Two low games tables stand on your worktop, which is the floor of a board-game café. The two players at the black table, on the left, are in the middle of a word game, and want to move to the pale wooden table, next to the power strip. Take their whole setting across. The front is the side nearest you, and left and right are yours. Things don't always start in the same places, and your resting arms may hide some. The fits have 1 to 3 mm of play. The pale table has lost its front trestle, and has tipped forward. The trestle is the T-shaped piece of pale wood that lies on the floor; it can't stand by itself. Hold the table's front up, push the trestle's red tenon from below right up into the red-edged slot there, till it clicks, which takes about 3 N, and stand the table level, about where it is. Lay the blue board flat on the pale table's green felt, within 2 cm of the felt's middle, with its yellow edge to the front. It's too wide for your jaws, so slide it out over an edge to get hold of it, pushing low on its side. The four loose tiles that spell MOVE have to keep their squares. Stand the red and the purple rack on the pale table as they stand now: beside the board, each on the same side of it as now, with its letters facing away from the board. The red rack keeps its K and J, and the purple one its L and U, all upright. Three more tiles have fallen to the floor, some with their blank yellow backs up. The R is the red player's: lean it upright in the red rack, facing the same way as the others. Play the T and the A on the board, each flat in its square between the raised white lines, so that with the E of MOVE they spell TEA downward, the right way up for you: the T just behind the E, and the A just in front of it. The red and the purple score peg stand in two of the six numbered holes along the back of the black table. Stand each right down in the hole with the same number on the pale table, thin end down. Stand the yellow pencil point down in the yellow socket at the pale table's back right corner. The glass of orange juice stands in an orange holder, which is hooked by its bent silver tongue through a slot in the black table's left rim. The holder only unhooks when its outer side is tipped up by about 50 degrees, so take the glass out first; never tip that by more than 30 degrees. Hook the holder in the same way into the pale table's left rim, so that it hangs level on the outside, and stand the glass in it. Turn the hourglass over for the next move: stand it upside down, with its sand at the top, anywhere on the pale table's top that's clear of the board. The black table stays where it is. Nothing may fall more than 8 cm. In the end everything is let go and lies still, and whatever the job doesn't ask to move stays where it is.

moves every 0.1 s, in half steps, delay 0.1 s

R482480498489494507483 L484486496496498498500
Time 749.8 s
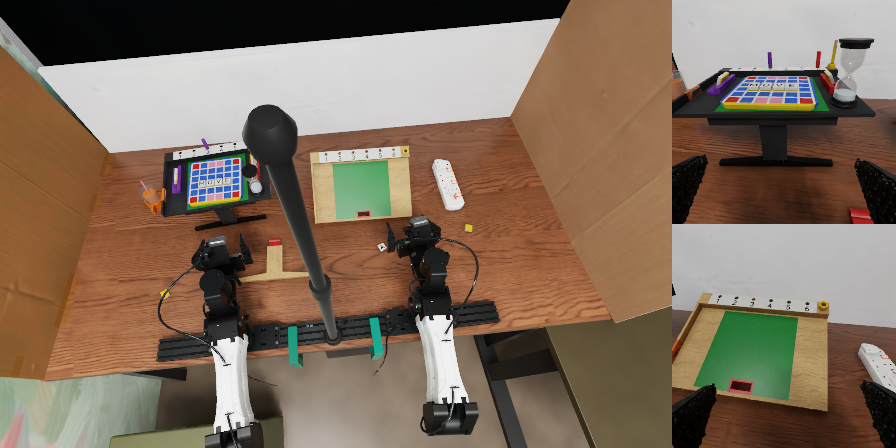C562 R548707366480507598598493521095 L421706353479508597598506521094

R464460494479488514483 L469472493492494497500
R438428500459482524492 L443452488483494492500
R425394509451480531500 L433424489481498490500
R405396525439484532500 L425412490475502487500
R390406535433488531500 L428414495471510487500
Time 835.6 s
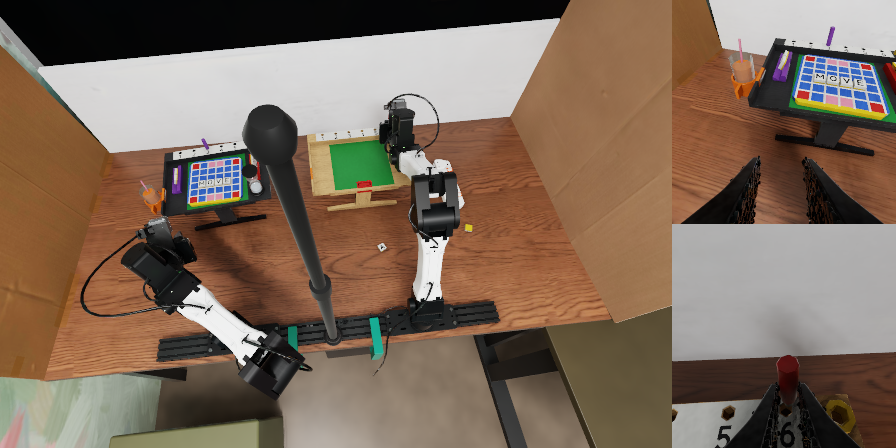C562 R544705459494537593600499507011 L394692349470541586594501533025

hold
hold
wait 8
R498504496
R497506494
R497508494
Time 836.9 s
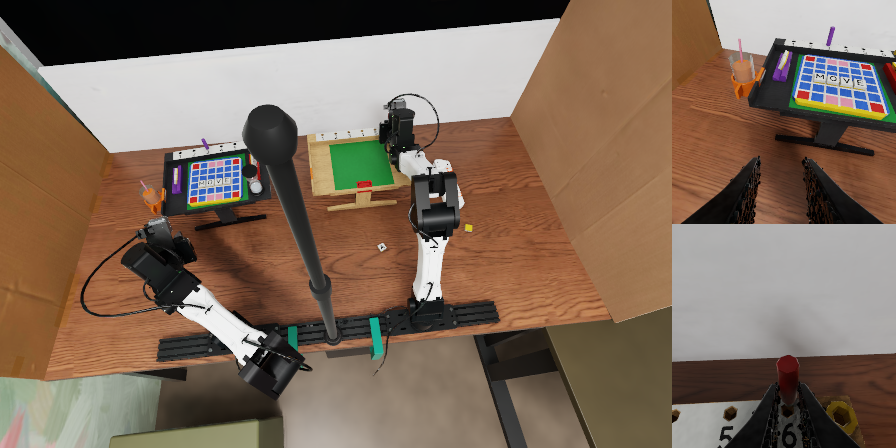C562 R544704459493536593600499507011 L394692349470541586594501533025

R499512494
R499512492
R499512492
R499512492
R499512492
R499508494
R498504496
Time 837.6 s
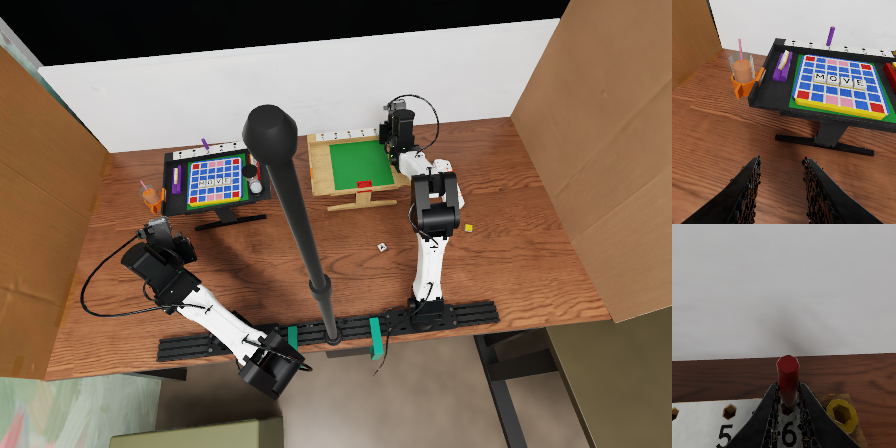C562 R544705459493536593600499507011 L394692349470541586594501533025

R498504496
R496504496
R498504496
R496504496
R496502496
R496502496
R498502496
R498502498
hold
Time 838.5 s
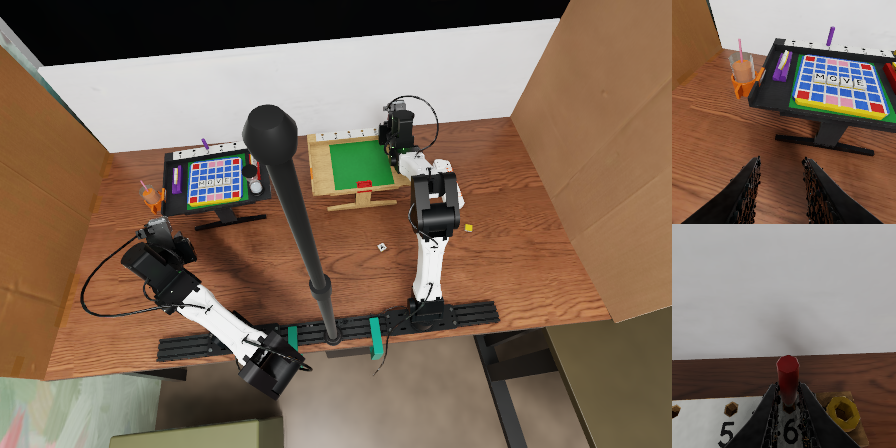C562 R544706458493537593600499507011 L394692349470541586594501533025

R502488504
R502488504
R502488504
R502488504
R502488504
R502488504
R502488504
R500488504
R500488504
R502490504
R500490504
R499484506504500500490
R499478508
R499480506
R499484506
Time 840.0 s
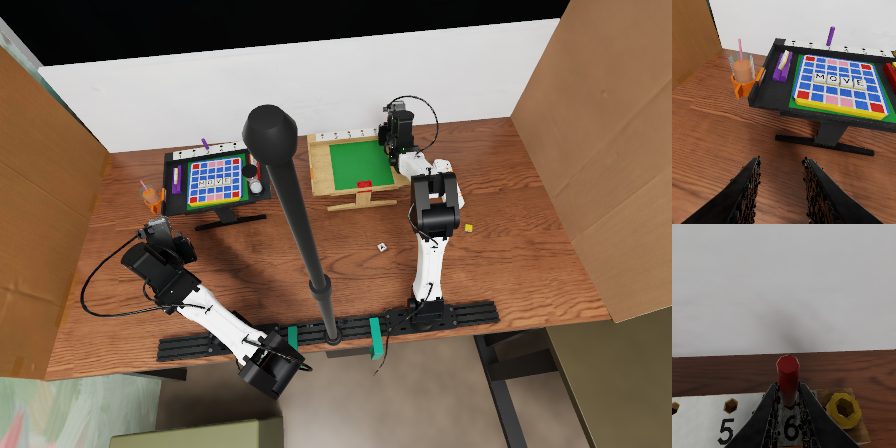C562 R544706458493538592600499507011 L394692349470541586594501533025

R500486504
R500492502
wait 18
R500506502
R500512502
R500520502498500500490
R500528502
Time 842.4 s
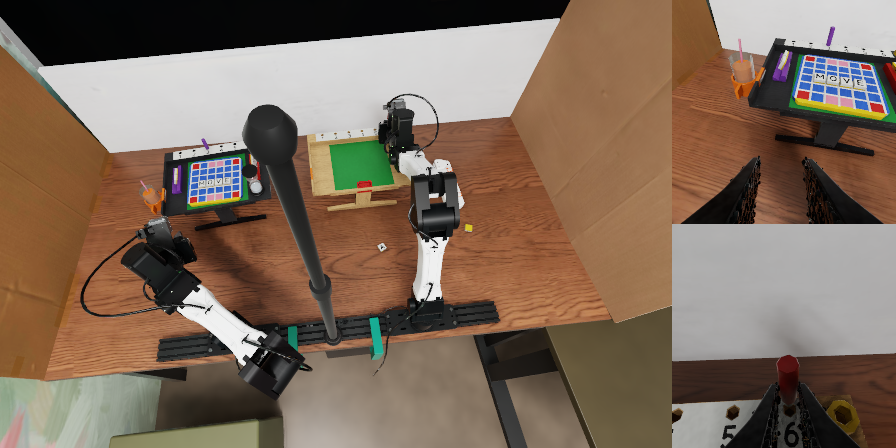C562 R544704459493536593600499507011 L394692349470541586594501533025

R500536502494500499490
R500544502492500499490
R500544502492500499490
R500544502492500499490
R500544502492500499490
R500544502492500499490
R500544502492500499490
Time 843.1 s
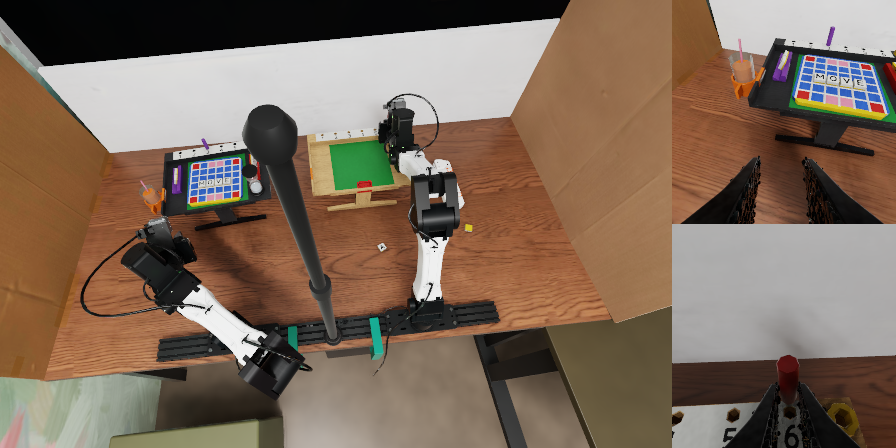C562 R544704459493536593600499508011 L394692349470541586594501533025

R500538502492500499490
R500532500494500499490
R500532500494500499490
R500532498492500499490
R500530496492500499490
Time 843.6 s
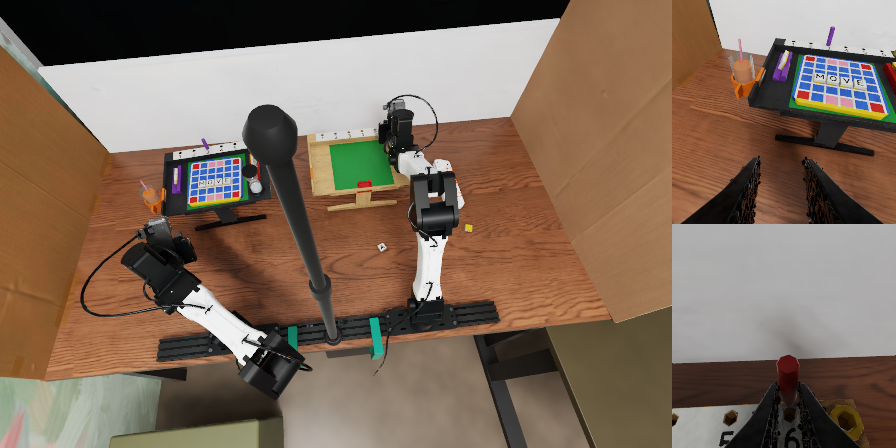C562 R544705460493535593600499507011 L394692349470541586594501533025

R500528496492500499490
R500528496492500499490
R500528496492500499490
R502526496494500499490
R500524496
R500526496494500499490
R502526496492500499490
R500526496494500499490
R500522496
R502524496494500499490
R503526494494500499490
R502524496494500499490
R501496492498500500490
R501464488506500501490
R501476492504500500490
R501492492500500500490
R503494492
R501492492
R501492492
R503492492
R503492492
R503492492
R503492492
R503492492
R501492494
R501492494
R500492496
R500492498
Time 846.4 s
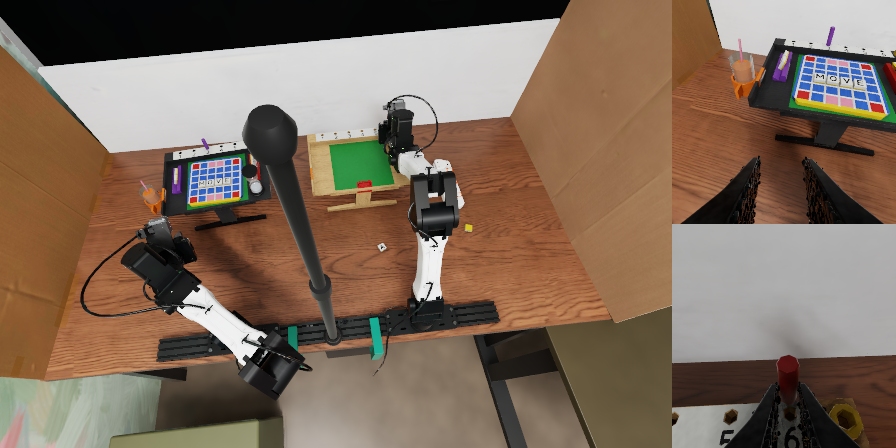C562 R544705459493535593600499507011 L394692349470541586594501533025

R500492498
R500492498
R500492500
R500492502
R500492502
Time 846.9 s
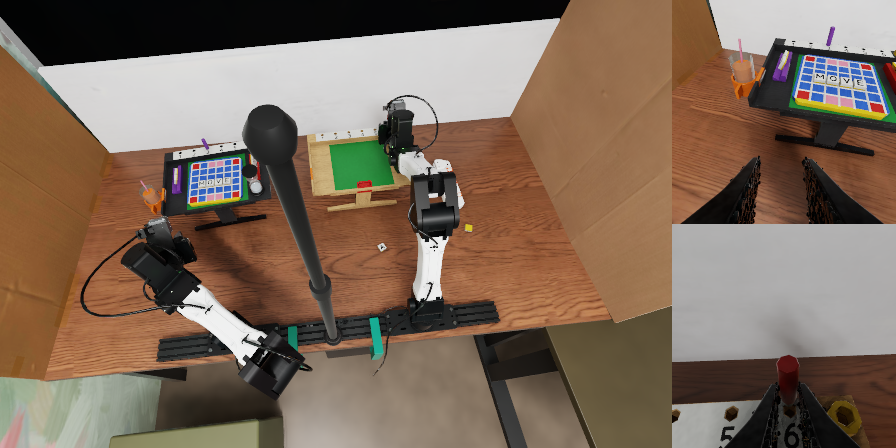C562 R544705459493536593600499507011 L394692349470541586594501533025

R500492502
R500492502
R500492502
R500492502
R504496500
R508502497500500500491
R506504497
R502504496
R502504496
R502504496
R502504496
R502504498
hold
R501486506
R501486506
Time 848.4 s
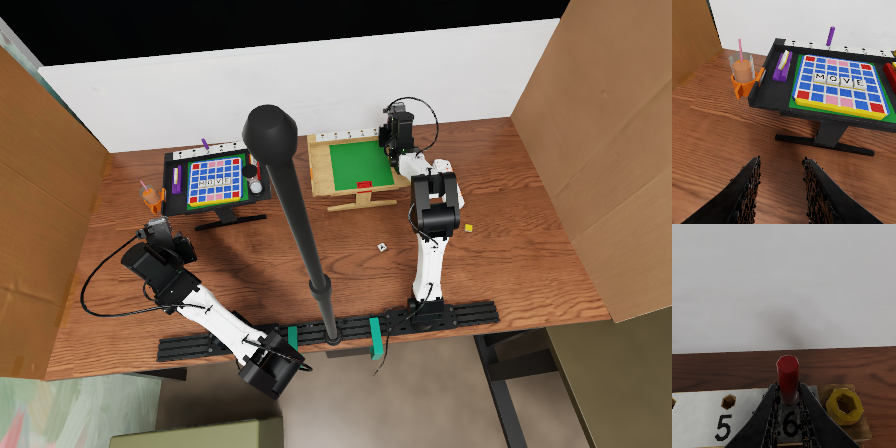C562 R544707457493539592600499508011 L394692349470541586594501533025

R499486506
R499488506
R499488506
R501488506
R502490504
R502490504
R502492504
R502492504
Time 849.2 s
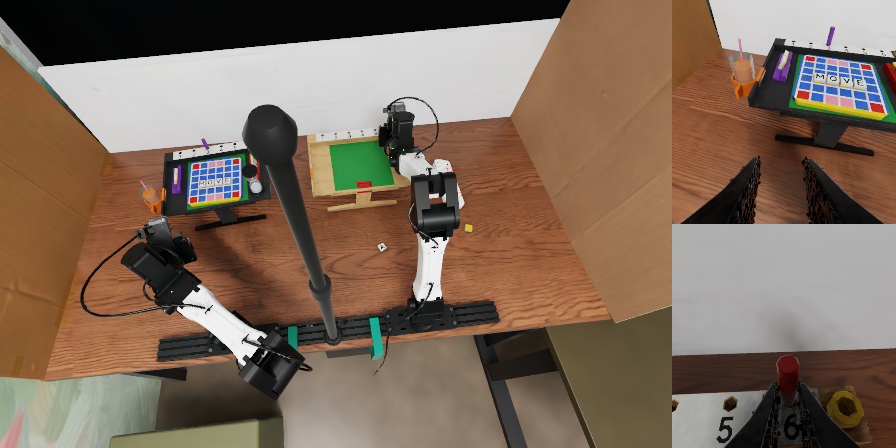C562 R544707458493538592600500508011 L394692349470541586594501533025

R502492504
R502494504
R502494502
R502494502
R502494502
R500494502
R500494502
R502492504
R504488504
R504492504
R504498500
R502508498
R502512496
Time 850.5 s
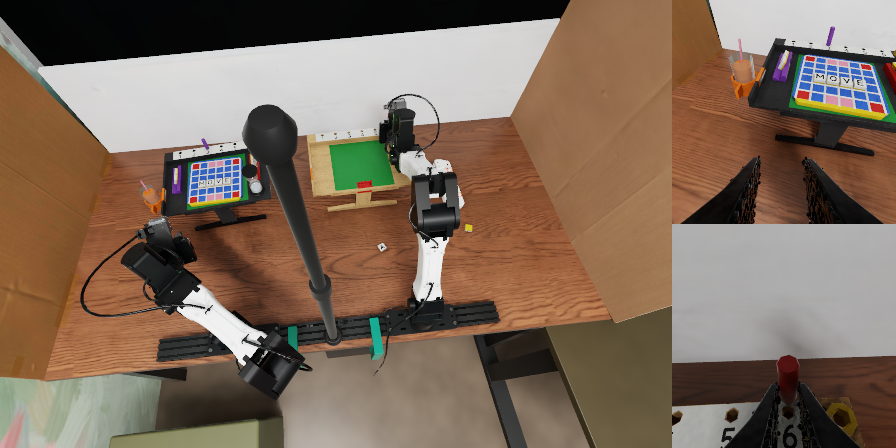C562 R544704459493535593600500508011 L394692349470541586594501533025

R502512496
R502512496
R502512496
R502512496
R502510496
R502510496
R500508498
R500508498
R500508498
R500506498
R500506498
R500506498
R500506498
R500506498
R500506498
R500506498
R500506498
R500506498
R500504498
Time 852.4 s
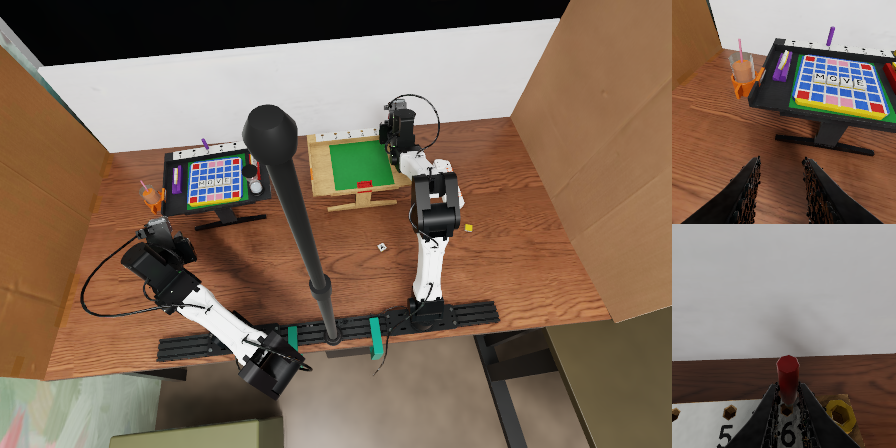C562 R544705459493536593600500508011 L394692349470541586594501533025

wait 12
R500506502
R500512502
R500518502498500500490
R500524502
R500528502494500499490
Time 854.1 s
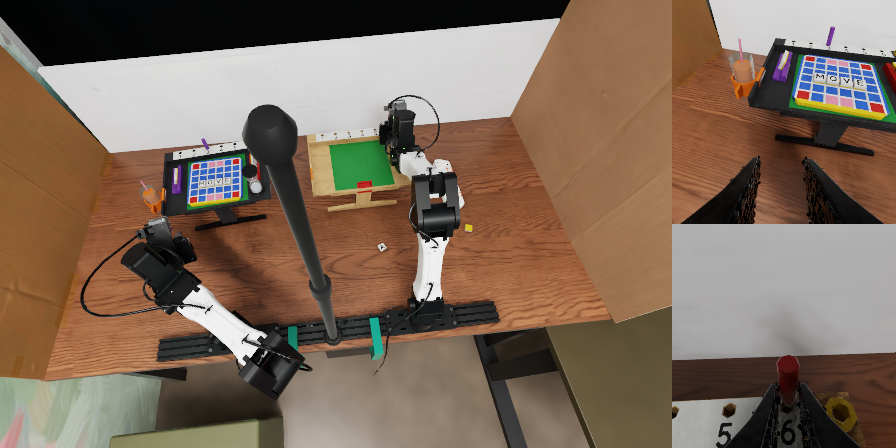C562 R544705458493536593600500508011 L394692349470541586594501533025

R500536504492500499490
R500534504494500499490
R500532504494500499490
R500534504494500499490
R500534504494500499490
R500534504492500499490
R500534504494500499490
R500532502494500499490
R500532502492500499490
R500530500492500499490
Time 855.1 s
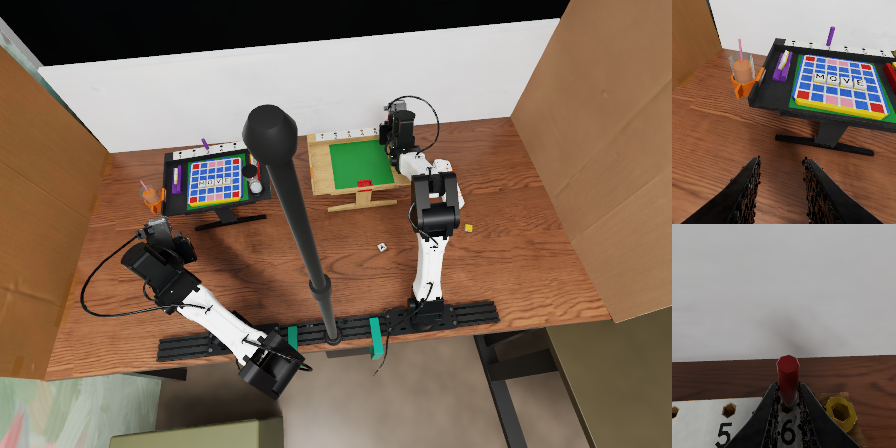C562 R544705459493535593600500508011 L394692349470541586594501533025

R500528500492500499490
R500528498492500499490
R500528498492500499490
R500528498492500499490
R500528498492500499491
R500528498492500499490
R500528498492500499490
R500528498492500499490
R500528498492500499491
R501498494498500500490
R501468492504500500490
R501482492500500500490
R501496494498500500490
R500496496
R501494494
R501496494
R501496494
R501496494
R501496494
R500494496
R500494496
R500492496
R500494498
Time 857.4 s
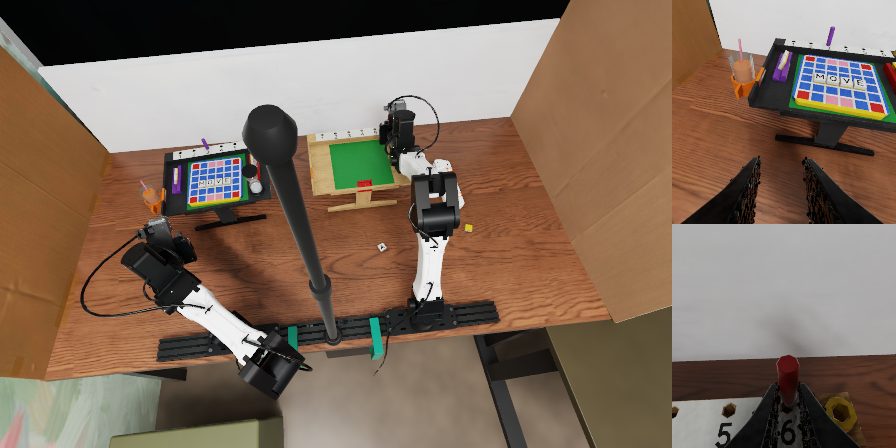C562 R544705459493536593600500508011 L394692349470541586594501533025

R500494498
hold
hold
hold
R498498500
R498500500
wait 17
R498510502498500500490
R498518502496500500491
R498526502
R498534504494500499491
R498534504492500499491
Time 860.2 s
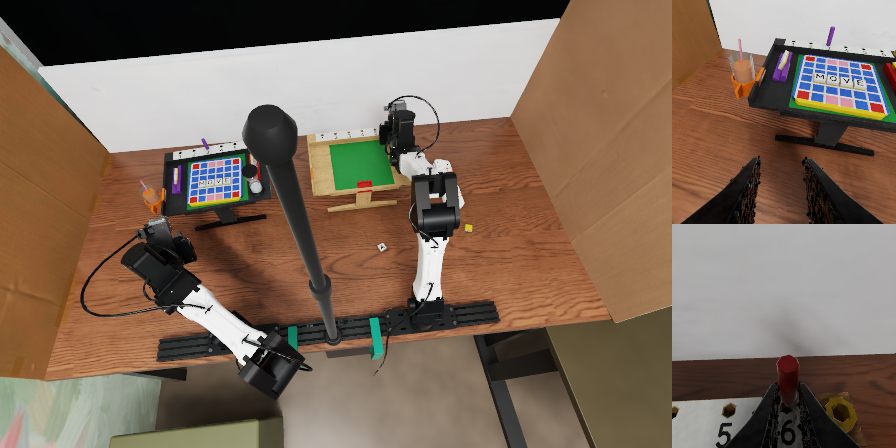C562 R544705459493536593600499508011 L394692349470541586594501533025

R498532504492500499491
R498532504492500499491
R498532504492500499490
R498532504494500499490
R498528504494500499491
R500530504494500499491
R500530504494500499491
R500530504494500499490
R500530504494500499491
R498530504494500499491
R498530504494500499491
R500530504494500499491
R500500500498500500491
R500468498504500500491
R500482500
R498496502500500500490
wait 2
R500494502
R500494502
R500494502
R500494502
R500494502
R500494502
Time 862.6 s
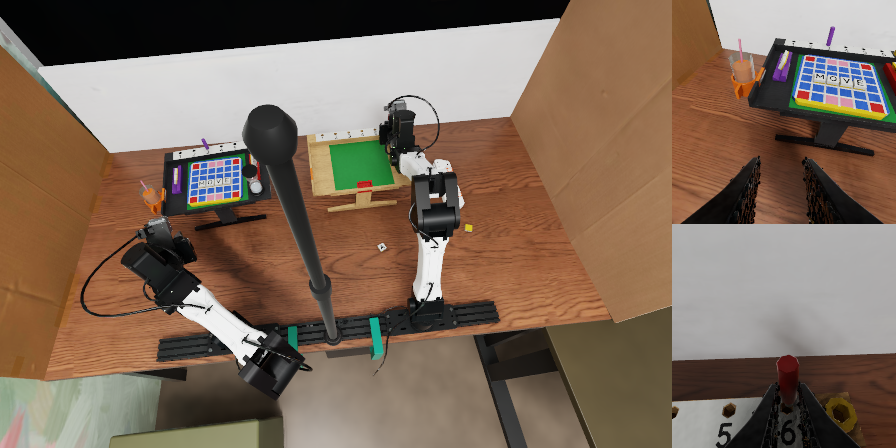C562 R544705459493536593600499508011 L394692349470541586594501533025

R500494502
R502494502
R502496502
hold
R496494498
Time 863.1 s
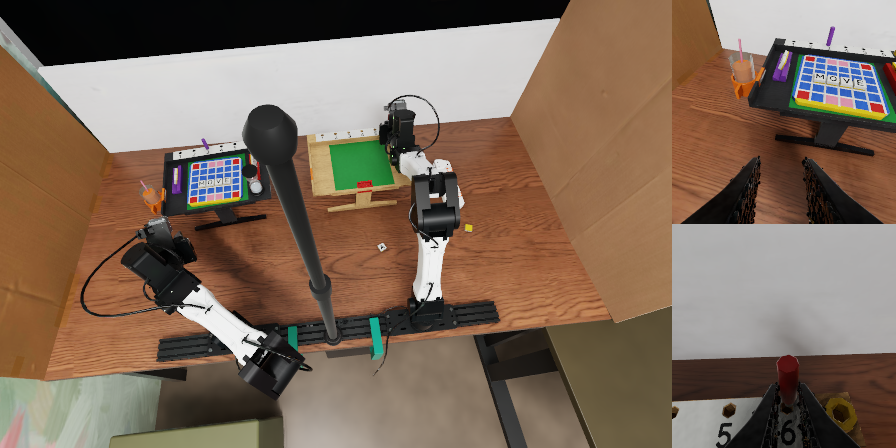C562 R544705459493536593600499508011 L394692349470541586594501533025

R494492495
R496492496
R498490496
R498490496
R498490496
R498490496
R498490496
R498490496
R498492496
R498492496
R500490498
R502480502508500501490
R502480502508500501491
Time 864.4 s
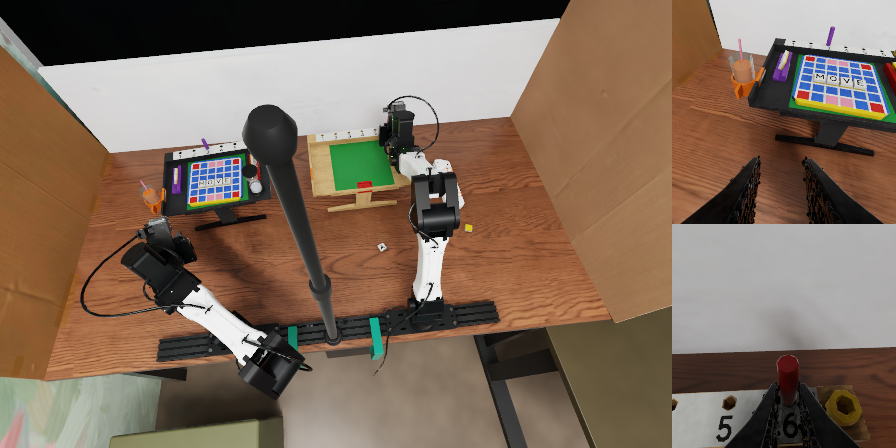C562 R544707458493539592600499508011 L394692349470541586594501533025

R502482502508500501491
R502482502506500501491
R502482500
R502484500
R502484500
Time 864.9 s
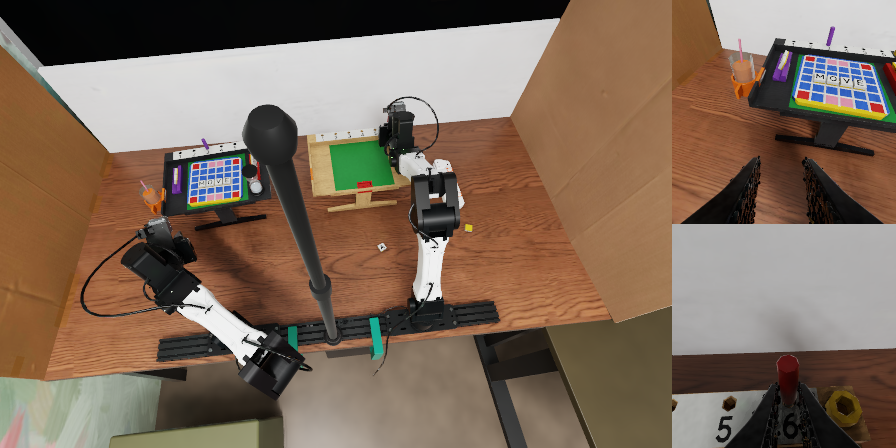C562 R544707458493538592600499508011 L394692349470541586594501533025

R500486500
R500488500
R500488500
R500488500
R500490500
R500492500
hold
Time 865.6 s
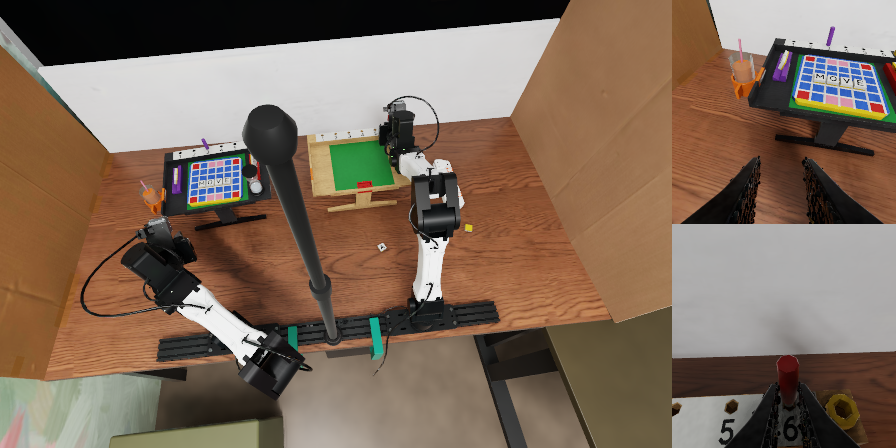C562 R544705458493536593600499508011 L394692349470541586594501533025

hold
hold
R498498500
R496494500
R496494500
R498494500
R498496500
R498496500
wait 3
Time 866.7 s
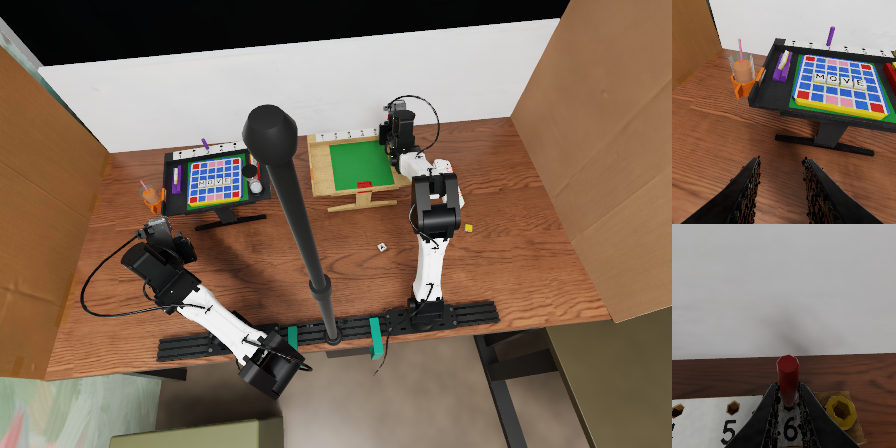C562 R544704458493536593600499508011 L394692349470541586594501533025

hold
R498496502
R498496502
R498496502
R500496502
R500496502
R502496502
R500496502
R500496502
R500496502
R500496502
R500496502
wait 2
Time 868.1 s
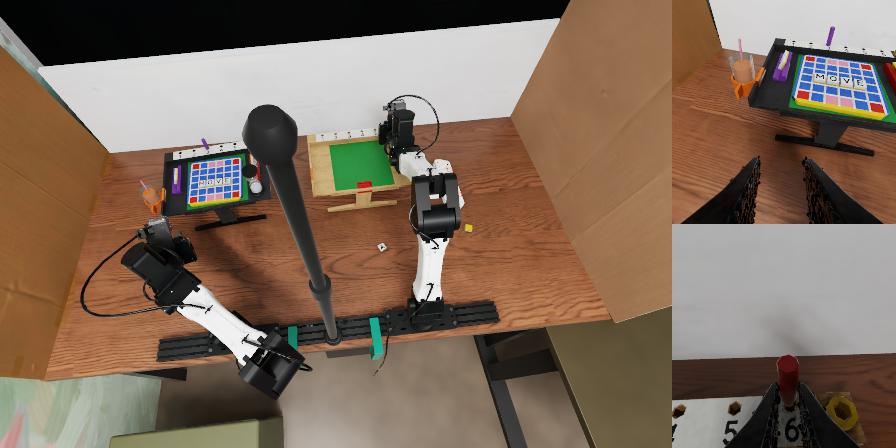C562 R544704458493536593600499508011 L394692349470541586594501533025

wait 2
R500506500
R500512500
R500520500498500500491
R502524502
R500530502494500499491
R500538502494500499491
R500536502494500499491
R502536502494500499491
R502536502494500499491
R500536502494500499491
R500536502494500499491
R500536502494500499491
R500536502494500499491
R500534500494500499491
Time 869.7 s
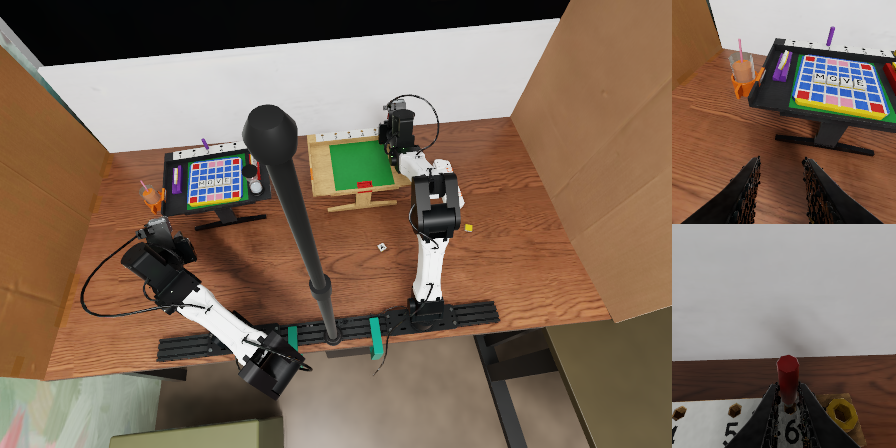C562 R543704458493536593600499508011 L394692349470541586594501533025

R500528500494500499491
R500522498
R500522498
R500522498
R500520498
R500520498
R500520498
R500520498
R500518498
R500518498
R502518498
R500516498
R500516498
R500514498
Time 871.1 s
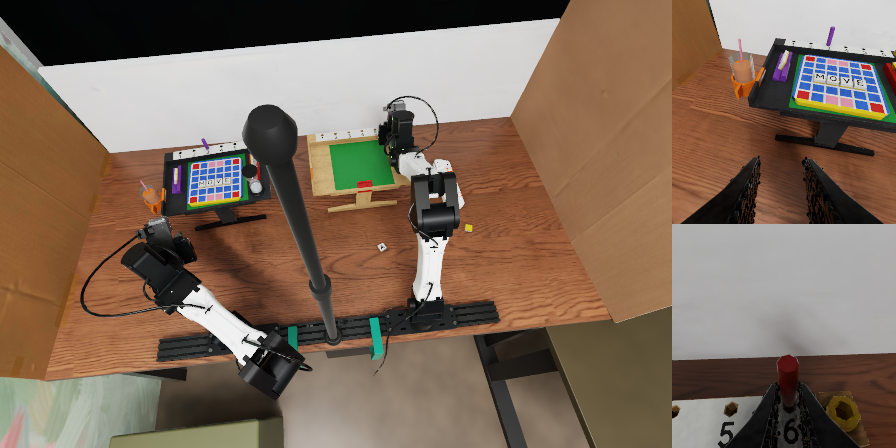C562 R544707458493537593600499508011 L394692349470541586594501533025

R500494498
R500490496
R500490496
R500490496
R500490496
R500490496
R500492496
R500490496
R500492496
R500492496
R500494496 L489474527502504504506
R500498496 L479450552505506509506
R500498496500500500521 L461440591507504509500
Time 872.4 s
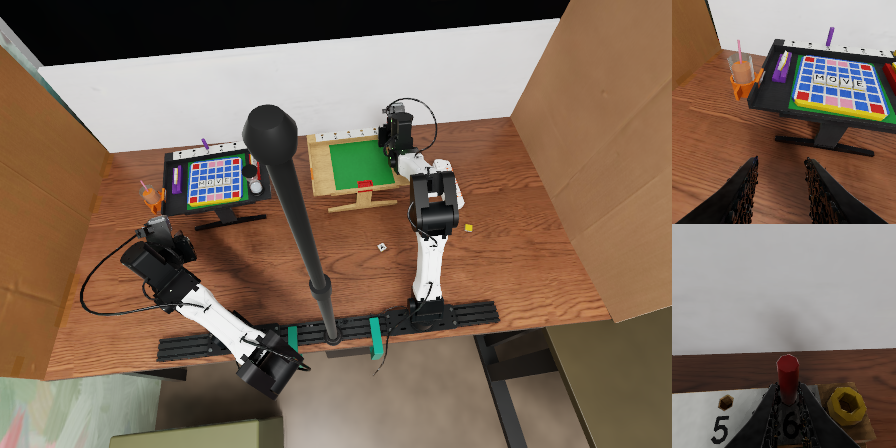C562 R544708459493538592600499508011 L394691351471541586595502531029

R500498496500500500521 L449444611507500509500
R511464475504502500515 L449464632506496503500
R517426453508502501500 L452476640506492501500
R539404428508500501500 L465488645508490501500
R555384417510500499500 L475488646512490501500
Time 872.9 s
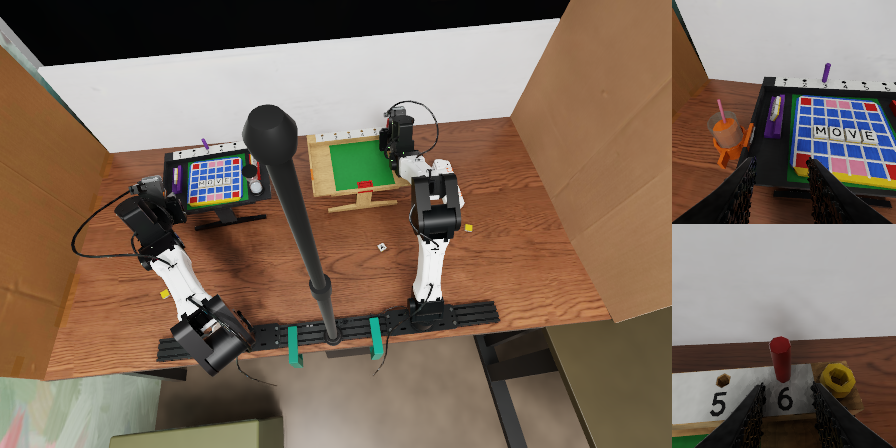C562 R545710453495543590600499506030 L386685379475536590597505525031

R581366412516502500500 L490502644510488499500
R596350407520502498500 L500514643510488497500
R593352397522500498500 L514540644509490495500
R584364388520498498500 L522564643507490495500
R570384378520496496500 L533570630505490492500
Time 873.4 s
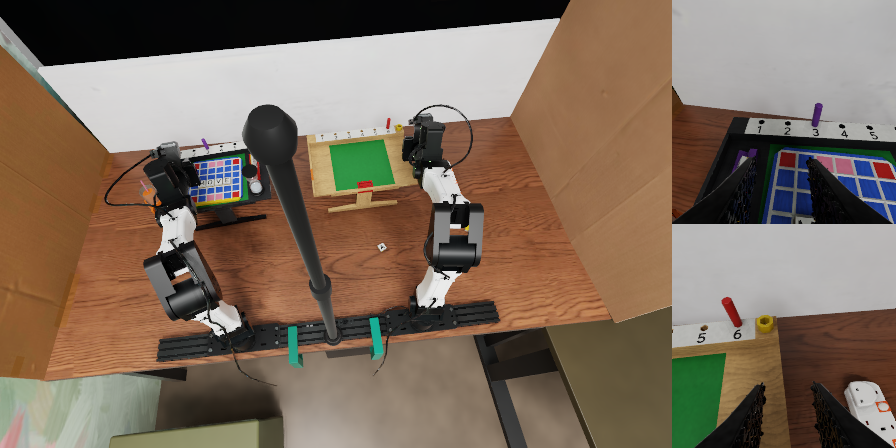C562 R562698431499548588600499502030 L389690411476530592597504524031

R561396373519496496500 L541562617507490493500
R548412364519496496500 L537536588511490495500
R540420361519496494500 L529520567510490497500
R526436358521496494500 L501502532508488499500
R516448357521496494500 L477488510508486499500
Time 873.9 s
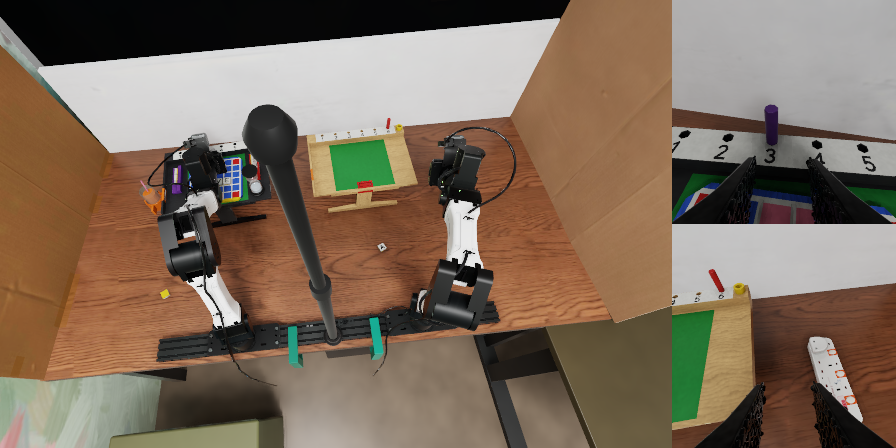C562 R575691401501549587600501498030 L399703431476528593597501525031

R500466361519494494500 L474482501508488501500
R491478368519494494500 L482484502506492501500
R482484400521492492500 L484488502504494500500
R477486427521492492500 L484490502504494498500
R481476464517490492500 L484490502504494498500
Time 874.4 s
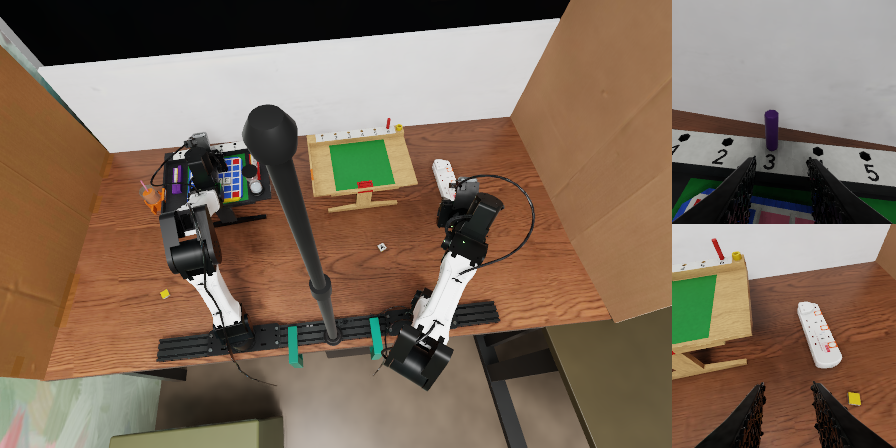C562 R576694373503547588600503495030 L398703431474526593596501527031

R489470487515492491500 L486490503504494500500
R496462500515494489500 L488490503
R498462500515496491500 L492492503
R500460500515496491500 L496496504
R500460500515498491500 L498500502
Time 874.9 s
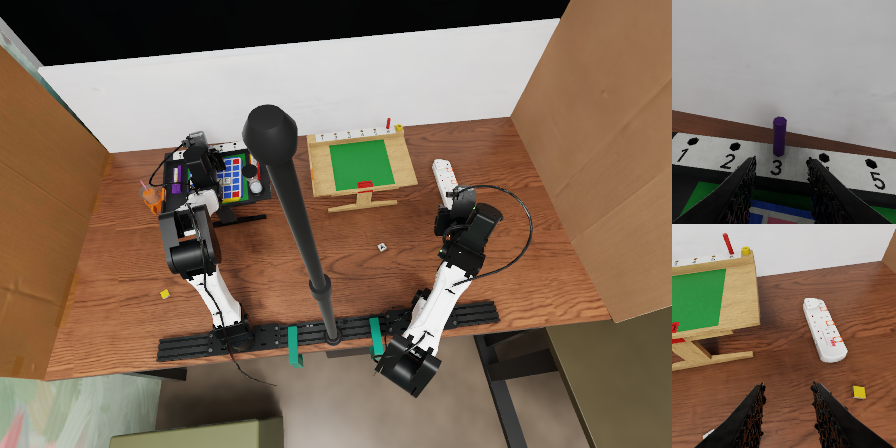C562 R575695369501546589600503497030 L396701431472525593596500529031

R500464502513498491500
R500472502511498493500 L500504500
R502480502507500495500
R502484502
R502488502
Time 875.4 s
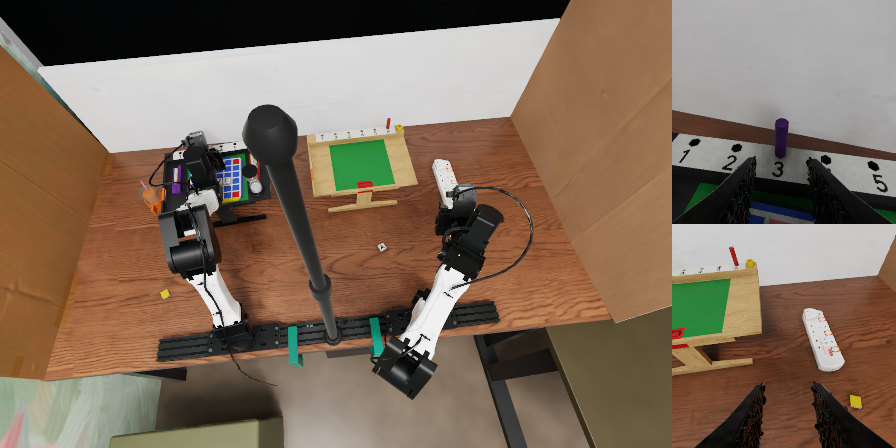C562 R574692369501542591600500499030 L396701431471525593595500530031

R502488502
R502490500
R502490500
R502492500
R502496500
hold
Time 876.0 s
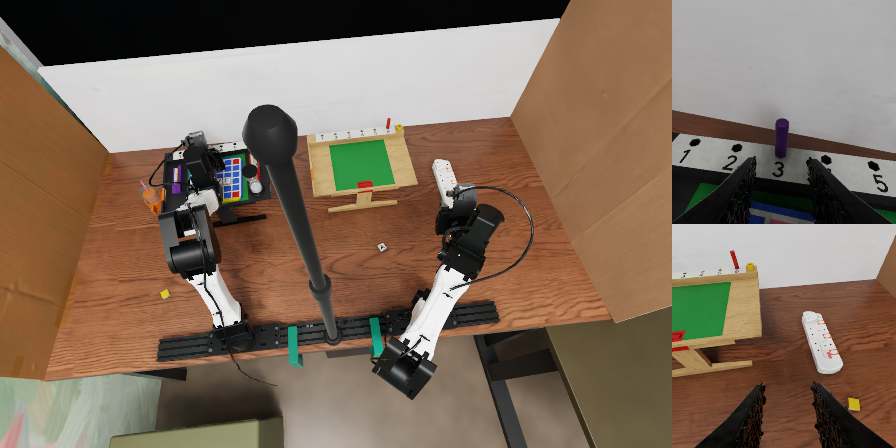C562 R574691370501541591600499499030 L396701431471525593595500530031

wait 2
L492510517
L485516533
L484522541
L486518537
L493510531
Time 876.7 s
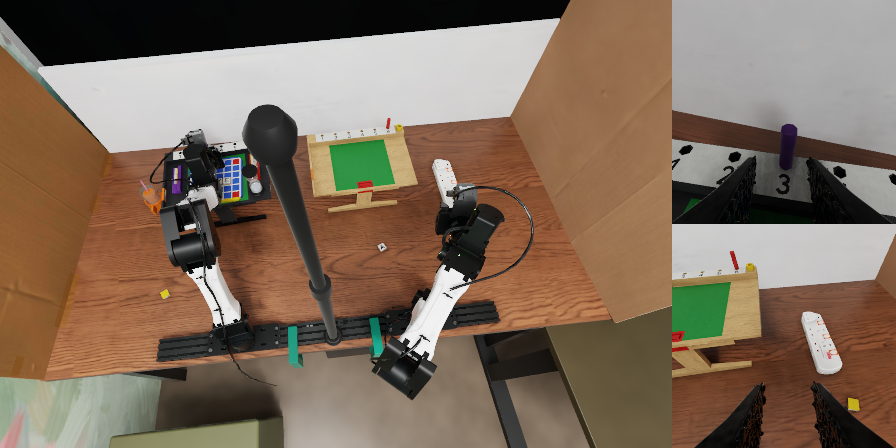C562 R574691369502541591600499499030 L393705436470525592595500531031

L493506529
L496502520
L499500510
L502496504
L502494502
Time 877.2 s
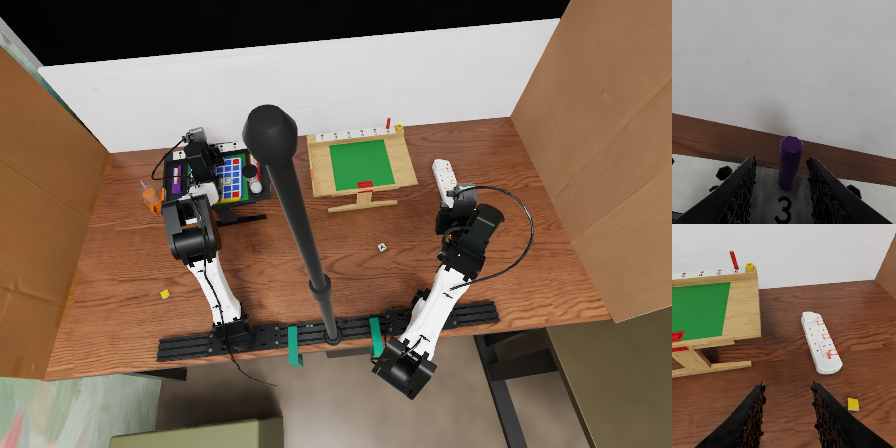C562 R575691369502541591600499499030 L392707440470525592595500531031

L502494502
L502496502
L502496502
hold
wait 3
L500500500500500498468
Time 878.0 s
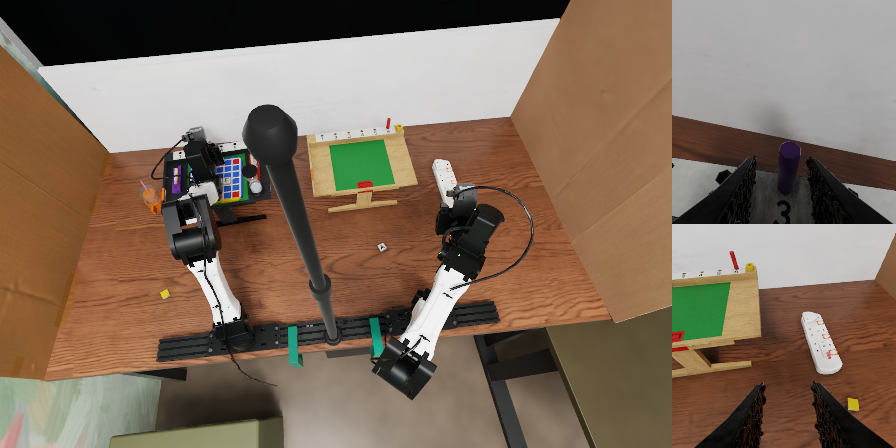C562 R575691369502541591600499499030 L392706441471525592595500530031

L500500500500498498468
L500502500498498500490
L498502500498498500490
L498502498498498500490
L501464494506498501490
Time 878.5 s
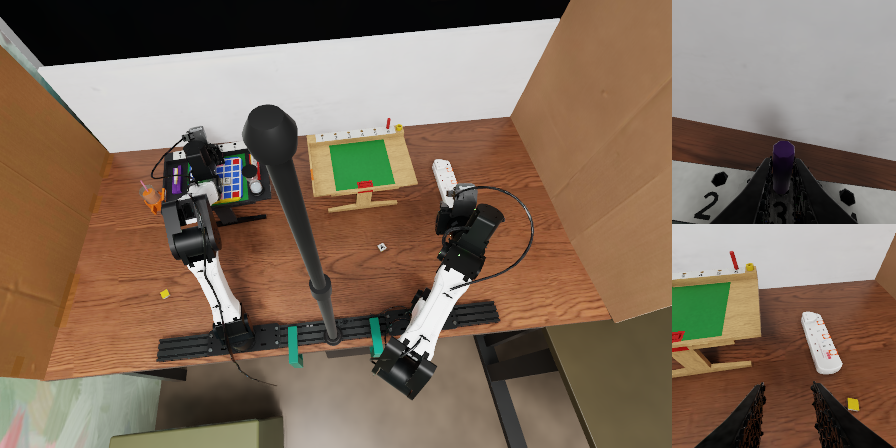C562 R575691369502541591600499499030 L393706441472525593596500529010

L501428490514498503490
L503414488516498504490
L503400486518498506490
L501428490514498503490
L500466496506498503490
L524442498510504503490
